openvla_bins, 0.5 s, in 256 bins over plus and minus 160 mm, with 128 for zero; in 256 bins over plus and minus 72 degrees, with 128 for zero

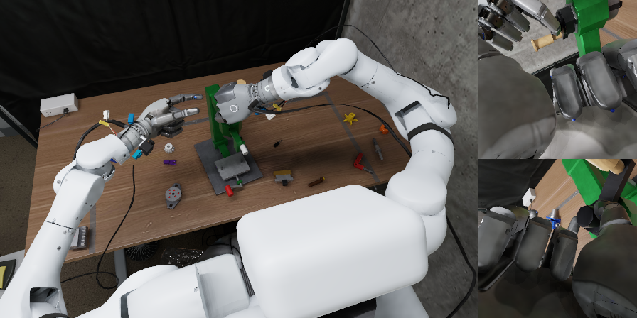R -26 -146 854, -18 -34 92, 97 -20 12, 23, tips -60 -147 231, -58 -180 232, -30 -144 134, -9 -147 131, 10 -154 122. L -107 -131 796, 100 4 3, -1 -45 89, 95, tips -74 115 223, -78 229 222, -30 153 127, -9 155 124, 10 161 115. Camera 993, 0 -54 -84

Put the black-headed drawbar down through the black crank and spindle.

129 128 129 128 128 128 108 125 135 130 126 122 129 128 128 128 128 128 128 128 128 128 128 128 128 128 128 128 255 128 128 128 128 128 128 128 128 128 128 128 128 128 128 128
